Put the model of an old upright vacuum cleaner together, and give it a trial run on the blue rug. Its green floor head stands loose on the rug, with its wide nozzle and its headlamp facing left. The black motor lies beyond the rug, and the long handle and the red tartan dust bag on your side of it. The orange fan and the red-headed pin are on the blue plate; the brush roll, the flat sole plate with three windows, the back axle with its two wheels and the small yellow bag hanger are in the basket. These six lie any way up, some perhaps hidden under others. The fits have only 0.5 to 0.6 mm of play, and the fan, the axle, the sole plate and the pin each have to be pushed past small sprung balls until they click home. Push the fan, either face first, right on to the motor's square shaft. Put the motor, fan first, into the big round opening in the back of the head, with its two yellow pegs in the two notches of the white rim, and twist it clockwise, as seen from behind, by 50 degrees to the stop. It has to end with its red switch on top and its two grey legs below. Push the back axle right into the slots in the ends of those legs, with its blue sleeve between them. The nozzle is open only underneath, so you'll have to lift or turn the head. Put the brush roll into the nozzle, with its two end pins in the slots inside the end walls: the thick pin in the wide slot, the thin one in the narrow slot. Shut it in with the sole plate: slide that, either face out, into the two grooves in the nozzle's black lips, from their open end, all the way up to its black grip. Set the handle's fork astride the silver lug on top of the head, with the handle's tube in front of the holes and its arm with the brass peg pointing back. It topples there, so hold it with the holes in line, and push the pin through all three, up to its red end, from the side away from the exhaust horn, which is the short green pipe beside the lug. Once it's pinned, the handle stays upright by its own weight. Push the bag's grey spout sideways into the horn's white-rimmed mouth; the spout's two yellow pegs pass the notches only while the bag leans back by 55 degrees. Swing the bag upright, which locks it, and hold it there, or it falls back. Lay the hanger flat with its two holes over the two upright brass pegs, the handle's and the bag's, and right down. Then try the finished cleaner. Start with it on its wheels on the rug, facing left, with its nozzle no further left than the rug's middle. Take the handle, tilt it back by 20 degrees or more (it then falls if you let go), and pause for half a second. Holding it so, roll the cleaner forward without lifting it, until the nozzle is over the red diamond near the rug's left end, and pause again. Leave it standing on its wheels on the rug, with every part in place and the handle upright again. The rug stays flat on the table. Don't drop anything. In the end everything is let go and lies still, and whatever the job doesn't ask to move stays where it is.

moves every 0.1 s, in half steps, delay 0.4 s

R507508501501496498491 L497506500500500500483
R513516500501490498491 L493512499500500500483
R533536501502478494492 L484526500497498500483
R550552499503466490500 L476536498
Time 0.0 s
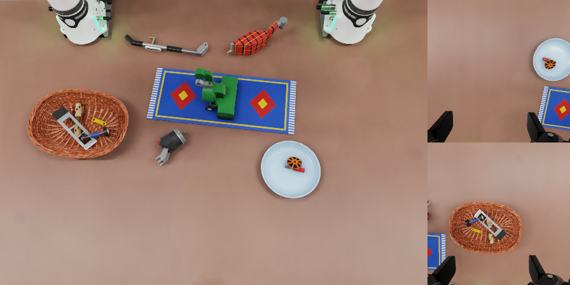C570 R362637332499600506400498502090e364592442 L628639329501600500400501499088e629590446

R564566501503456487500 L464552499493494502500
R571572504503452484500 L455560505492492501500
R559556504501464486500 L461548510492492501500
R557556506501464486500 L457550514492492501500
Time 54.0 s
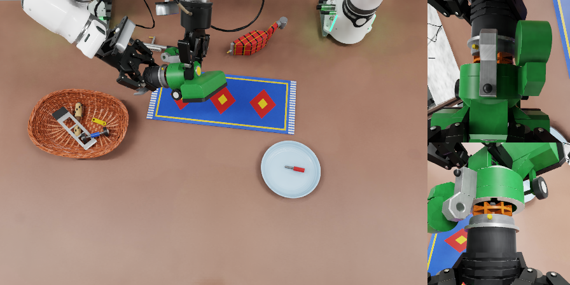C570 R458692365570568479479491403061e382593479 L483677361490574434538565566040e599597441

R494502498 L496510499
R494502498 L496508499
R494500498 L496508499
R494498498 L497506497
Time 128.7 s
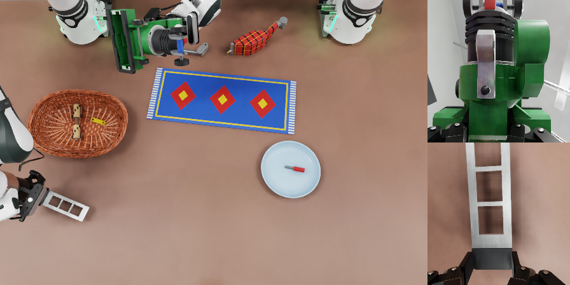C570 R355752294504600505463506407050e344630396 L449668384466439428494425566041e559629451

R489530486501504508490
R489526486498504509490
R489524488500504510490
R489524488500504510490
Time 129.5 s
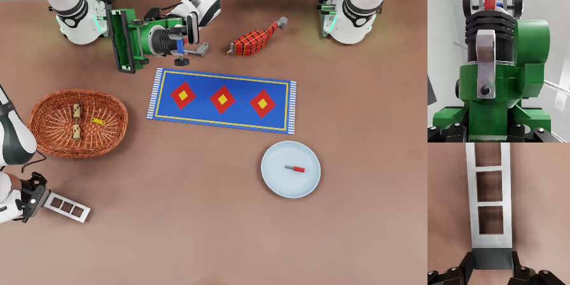C570 R354756294502600505462505407050e344632395 L449668384466439428494425566041e559629451

R497496500
R499494502
R500496503
R499496504
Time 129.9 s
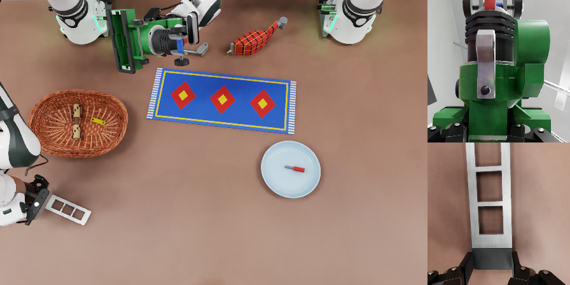C570 R353759292500600505461504408050e345634393 L449668384466439428494425566041e559629451

R501496506
R501496506
R501496506
R501496506
R501496506
R501496506501500498519
R501496506501500498519
R501498506501500498519
R501498506501500498511
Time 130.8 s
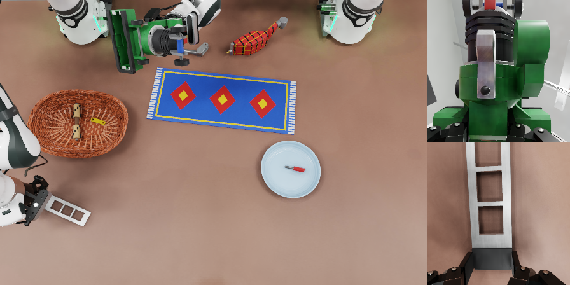C570 R353759292500600505461504408050e345635393 L449668384466439428494425566041e559629451

R501500506
R501502506
R502502504
hold
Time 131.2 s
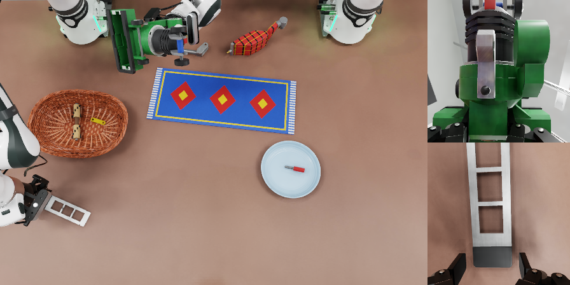C570 R353758292500600504461504408068e345634393 L449668384466439428494425566041e559629451

hold
hold
hold
hold
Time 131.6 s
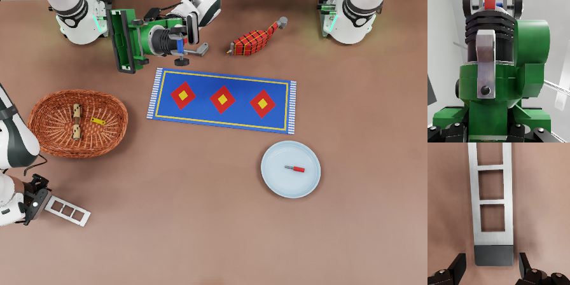C570 R353758292500600505461504408068e345634393 L449668384466439428494425566041e559629451

hold
R500492500
R500486500
R500456500
R500428500
R502434501
R503424503
R503420505
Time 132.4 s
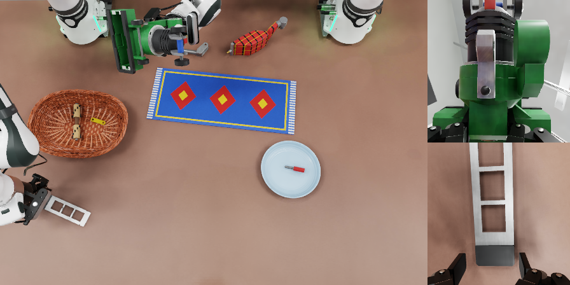C570 R353758292500600505461504408068e345633394 L449668384466439428494425566041e559629451

R502414507
R505412522501506498500
R508414538501512496500
R514442565502524494500
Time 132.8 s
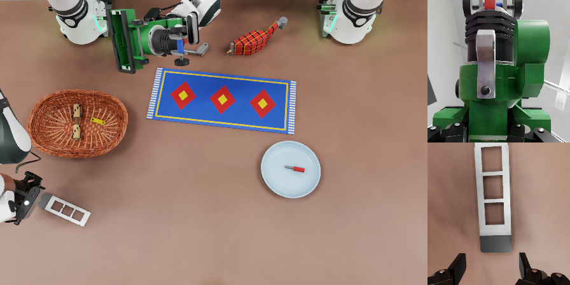C570 R353747292499600505460504408068e345629397 L449668384466439428494425566041e559629451

R516466588504536495500
R512488580503534497500
R515498582503536497500
R517502584501540496500
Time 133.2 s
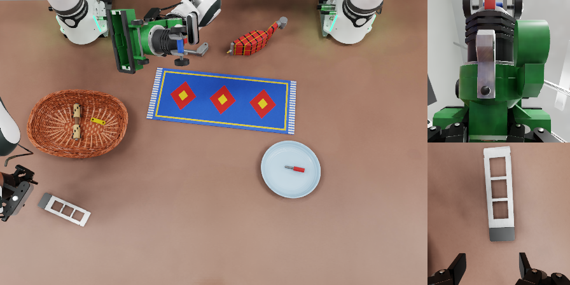C570 R354734294501600505457505410068e346622401 L449668384466439428494425566041e559629451

R516502572501536496500
R515498577500538497500
R518496579500542497500
R516494569500538497500
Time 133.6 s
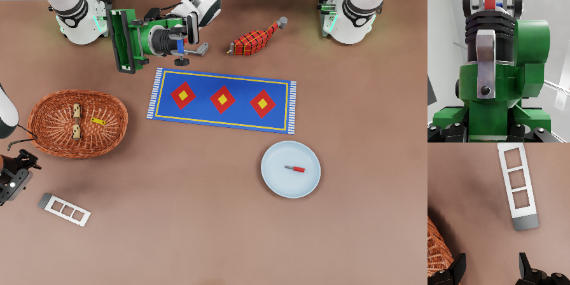C570 R356732307504600509443509419068e347613409 L449668384466439428494425566041e559629451

R515492574500538497500
R516492578501542498500
R514492565500538497500
R514492571501538498500
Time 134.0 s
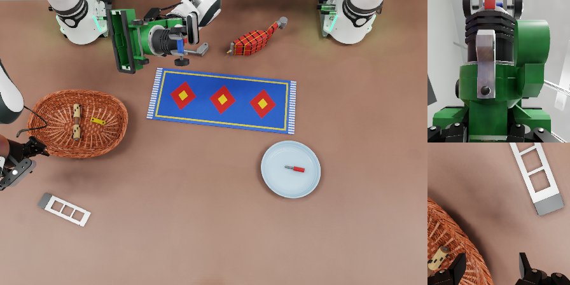C570 R359733319508599511429513431068e348607415 L449668384466439428494425566041e559629451

R515492574501540498500
R513492563500536500500
R514490565500538500500
R515490564500538500500
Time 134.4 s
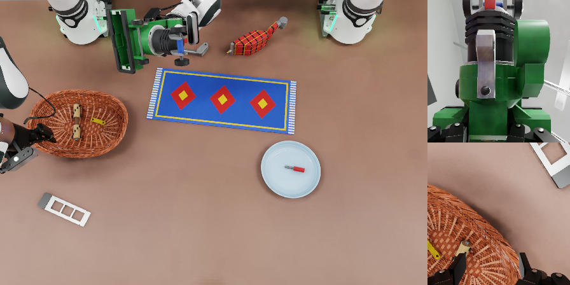C570 R362733332512598513418517446068e351602422 L449668384466439428494425566041e559629451

R513490560500538500500
R507488536499528502500
R506488528497524503500
R505488519496520502500
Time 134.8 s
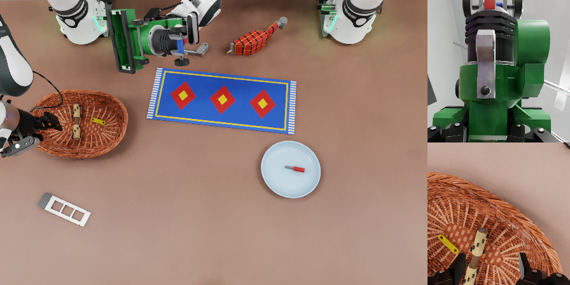C570 R364734344516598515410520462068e355598429 L449668384467439428494425566041e559629451

R507488516497520500500
R506488512496518502500
R504488508496516502500
R505488504494514501500
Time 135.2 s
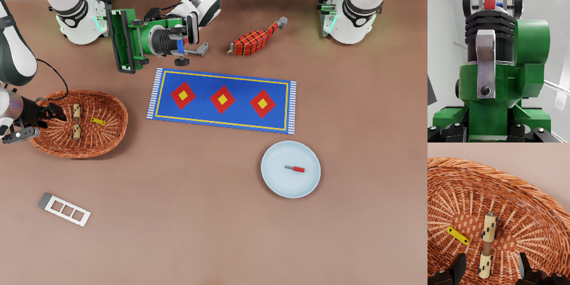C570 R366734353517597516406521475068e358595435 L449668384466439428494425566041e559629451

R504488501494514501500
R504488501494514501500
R503488500496512502500
R502488494493510502500
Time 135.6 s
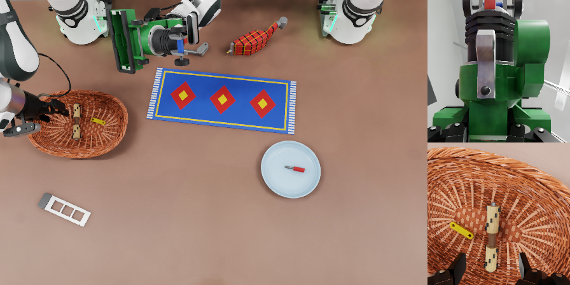C570 R367734357519597516404522482068e360594438 L449668384467439428494425566041e559629451

R502486488493508502500
R501486483493506502500
R501486480493504502500
R502486478493504502500
